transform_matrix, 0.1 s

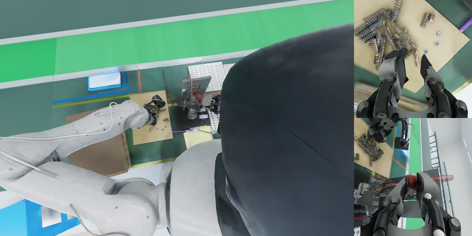R 306 -29 307, 35 92 -19, 45 1 89, 14. L 329 216 104, 15 -21 -97, -82 -58 0, 19. Camera 107 119 871, 26 -4 -96, -17 -99 0
right matrix: -0.822 0.451 0.347 0.306 0.395 0.013 0.918 -0.029 0.409 0.893 -0.189 0.307; gripper: 0.014
left matrix: 0.558 -0.816 0.152 0.329 -0.788 -0.578 -0.214 0.216 0.262 0.000 -0.965 0.104; gripper: 0.019

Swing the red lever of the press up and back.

right matrix: -0.742 0.560 0.369 0.320 0.442 -0.006 0.897 -0.030 0.504 0.828 -0.244 0.327; gripper: 0.011
left matrix: 0.558 -0.816 0.152 0.329 -0.787 -0.578 -0.214 0.216 0.263 0.000 -0.965 0.104; gripper: 0.018
